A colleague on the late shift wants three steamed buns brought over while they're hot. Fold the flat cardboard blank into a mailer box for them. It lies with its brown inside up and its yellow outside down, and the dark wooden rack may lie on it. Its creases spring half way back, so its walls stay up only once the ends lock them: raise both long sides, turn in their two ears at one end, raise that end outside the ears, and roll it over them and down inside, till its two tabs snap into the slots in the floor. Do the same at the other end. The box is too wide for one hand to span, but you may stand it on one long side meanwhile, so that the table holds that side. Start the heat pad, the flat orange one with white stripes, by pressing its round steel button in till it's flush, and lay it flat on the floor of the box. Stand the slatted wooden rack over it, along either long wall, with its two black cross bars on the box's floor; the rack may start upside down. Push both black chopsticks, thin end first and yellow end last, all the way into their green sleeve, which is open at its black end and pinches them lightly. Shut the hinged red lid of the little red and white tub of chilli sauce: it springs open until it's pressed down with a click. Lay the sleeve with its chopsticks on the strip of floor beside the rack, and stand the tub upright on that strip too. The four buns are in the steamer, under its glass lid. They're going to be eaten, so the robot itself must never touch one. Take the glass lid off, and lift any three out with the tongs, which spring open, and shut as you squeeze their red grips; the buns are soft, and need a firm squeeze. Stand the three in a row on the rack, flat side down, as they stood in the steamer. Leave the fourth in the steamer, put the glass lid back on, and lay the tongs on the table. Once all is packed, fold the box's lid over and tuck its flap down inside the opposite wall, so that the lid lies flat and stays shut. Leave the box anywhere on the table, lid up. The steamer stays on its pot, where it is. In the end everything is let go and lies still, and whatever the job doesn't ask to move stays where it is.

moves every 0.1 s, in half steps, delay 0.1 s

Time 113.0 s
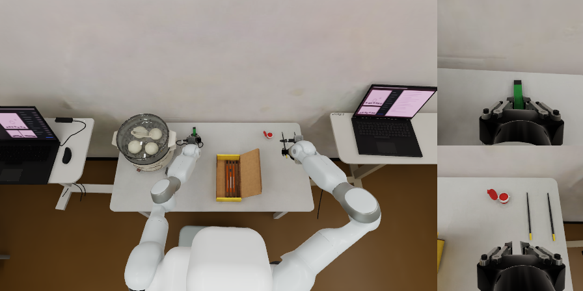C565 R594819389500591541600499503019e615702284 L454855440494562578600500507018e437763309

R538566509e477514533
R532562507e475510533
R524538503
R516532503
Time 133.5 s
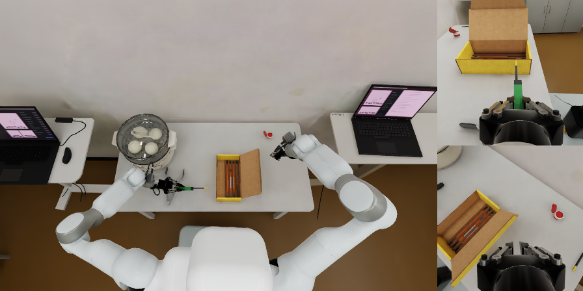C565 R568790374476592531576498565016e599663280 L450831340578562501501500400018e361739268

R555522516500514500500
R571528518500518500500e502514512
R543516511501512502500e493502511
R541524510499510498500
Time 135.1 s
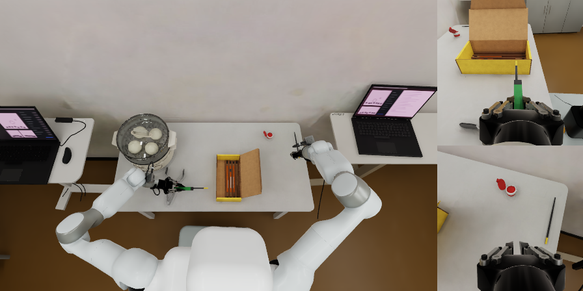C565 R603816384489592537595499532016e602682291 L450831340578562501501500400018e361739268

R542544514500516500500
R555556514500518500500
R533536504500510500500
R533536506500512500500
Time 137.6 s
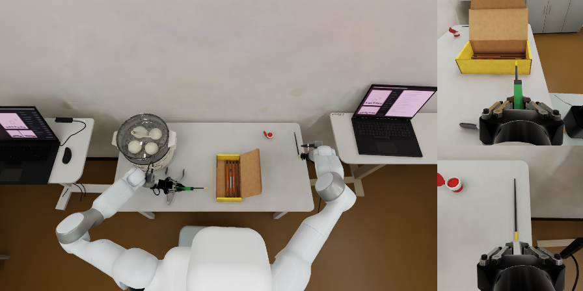C565 R627842392500592539600498503016e601710301 L450831340578562501501500400018e361739268

R500512506
R499510504
R499510504500502500500
R500512506
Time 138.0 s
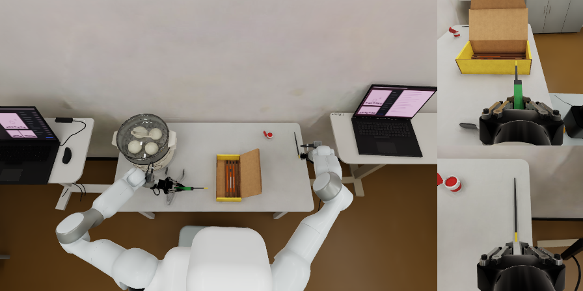C565 R627844393500592539600499502016e600712302 L450831340578562501501500400018e361739268

R502512506
R502512506
R500512506
R499510504
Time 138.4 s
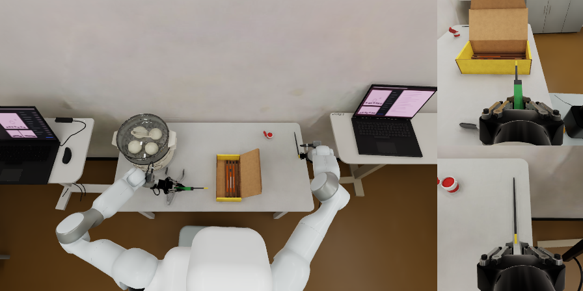C565 R627846395501592540600499502016e598715303 L450831340578562501501500400018e361739268

R499510504
R500512506
R500512506e485514511
R499512504e485516511
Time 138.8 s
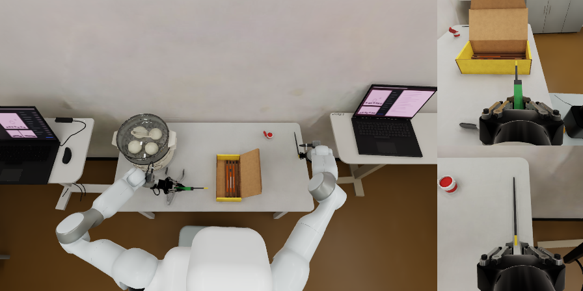C565 R627848396500592540600499501016e597718303 L450831340578562501501500400018e361739268

R502512506
R502510506
R501512504
R499512504
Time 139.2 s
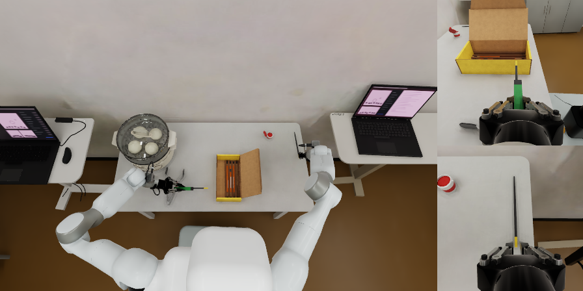C565 R627850397501592540600499502016e595721305 L450831340578562501501500400018e361739268

R499510503
R499510504
R500512506
R499508503
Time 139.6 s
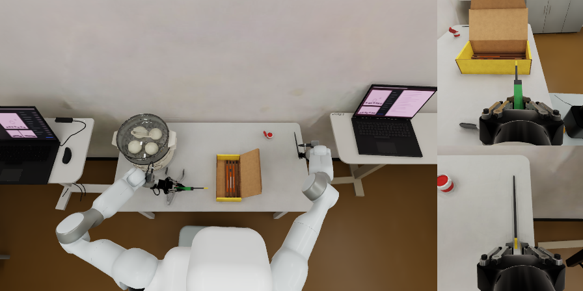C565 R627852398501592540600499502016e594724305 L450831340578562501501500400018e361739268

R499510503
R500510506
R499510503
R500506500
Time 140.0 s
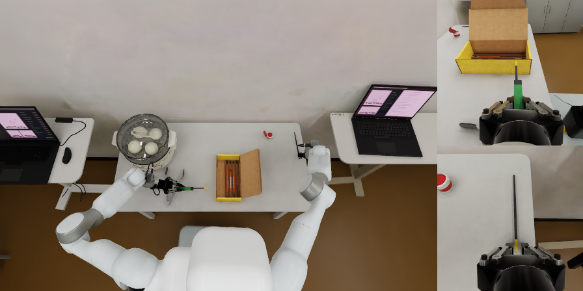C565 R627854399501592539600499502016e592728305 L450831340578562501501500400018e361739268

R500504500
R500506500
R498506501
R500506500
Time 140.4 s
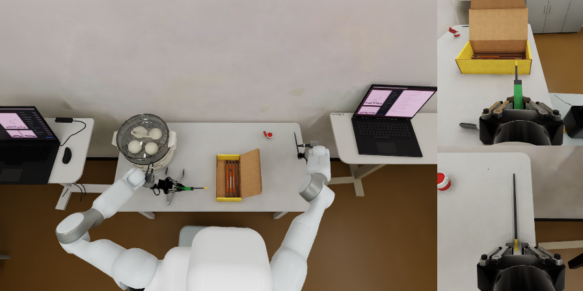C565 R627855399501592540600498502016e592729305 L450831340578562501501500400018e361739268

R497508499
R497510497
R500500500
R500500500
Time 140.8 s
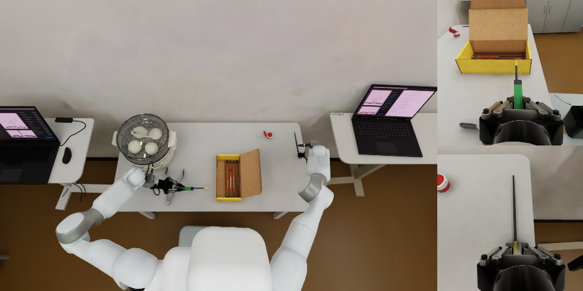C565 R627855400501592540600498501016e592730305 L450831340578562501501500400018e361739268

hold
hold
hold
hold
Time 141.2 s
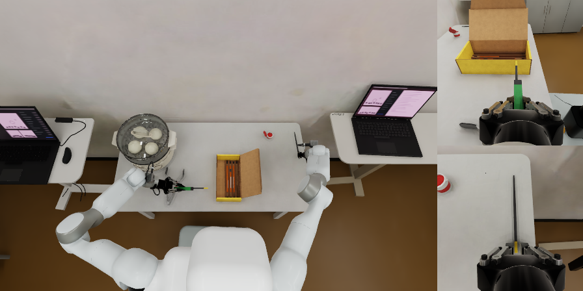C565 R627855400501592540600499502016e591731306 L450831340578562501501500400018e361739268

R500502500502500499484
R500502500500500500484
R503500497500502500492
hold
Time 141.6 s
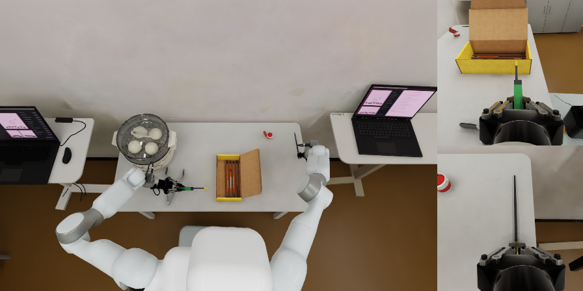C565 R627855400501592540600499502005e591731306 L450831340578562501501500400018e361739268

hold
hold
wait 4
R500460500
R500420500
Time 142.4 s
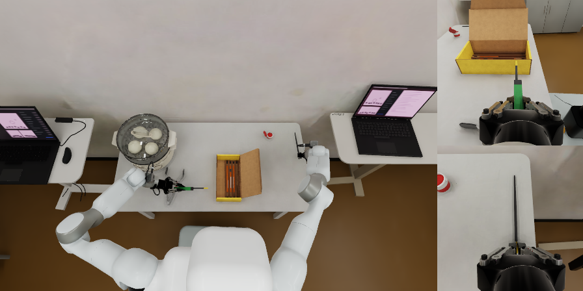C565 R627855399501592540600498501005e592727305 L450831340578562501501500400018e361739268

R473398494502486499496
R444404476502474499496
R427414462499470503495
R430412463501470502495
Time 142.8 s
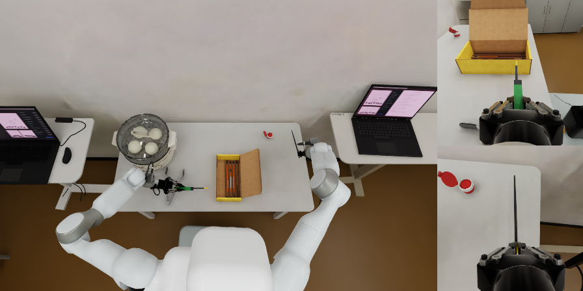C565 R620838395497592539599498514005e597706303 L450831340578562501501500400018e361739268

R430410465503470501495e525406454
R427412462501470502495e526414450
R426412465501470504495
R428412464501470502495
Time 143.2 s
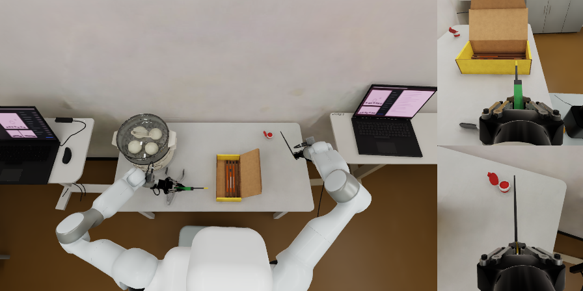C565 R605822387488592537593498536005e601687295 L450831340578562501501500400018e361739268

R430412465503470501495
R428412466503468501495
R425418463502468499495
R422422464502470499495e506452452
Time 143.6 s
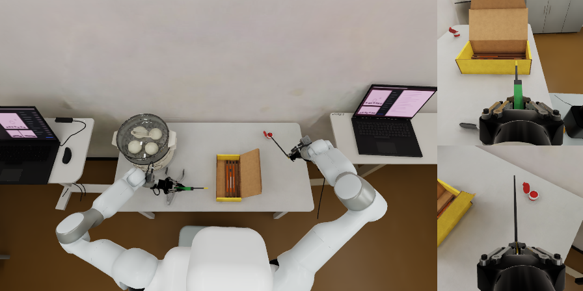C565 R591806379479592533583499556005e601674287 L450831340578562501501500400018e361739268

R425438467500474500495e508466460
R431452475501478502495
R437464474501478502495
R460476485502486499495
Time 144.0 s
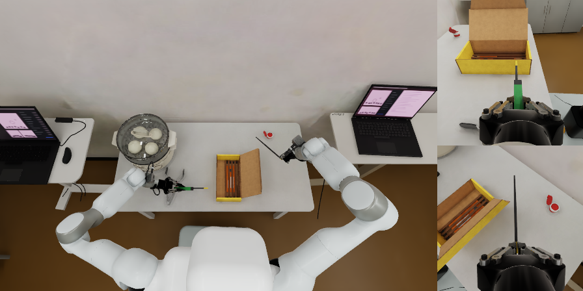C565 R577795372473592529571499570005e601666280 L450831340578562501501500400018e361739268

R458482486502486499495
R445484478500482500495
R431480474500480500495
R457486484499486498495e498494494
